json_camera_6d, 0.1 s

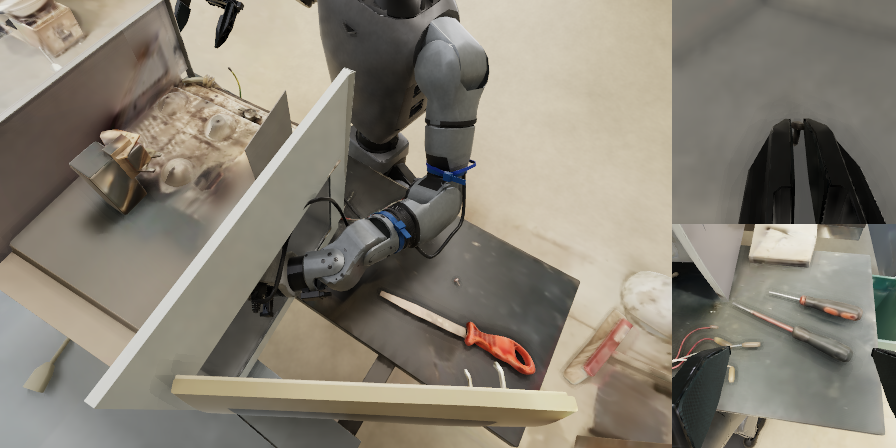R -248 -342 661, -36 92 17, -89 -39 22, 82. L -155 87 541, -94 16 30, -2 -91 42, 7. Camera 581, 1 -46 -89
{"right": {"position": [-0.248, -0.342, 0.661], "rotation": [-0.266, 0.070, -0.961, -0.894, -0.392, 0.219], "gripper": 0.082}, "left": {"position": [-0.155, 0.087, 0.541], "rotation": [-0.341, -0.390, -0.855, -0.023, -0.906, 0.422], "gripper": 0.007}}

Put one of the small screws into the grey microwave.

{"right": {"position": [-0.248, -0.342, 0.661], "rotation": [-0.266, 0.071, -0.961, -0.894, -0.392, 0.218], "gripper": 0.082}, "left": {"position": [-0.160, 0.084, 0.538], "rotation": [-0.344, -0.406, -0.846, -0.016, -0.899, 0.438], "gripper": 0.000}}
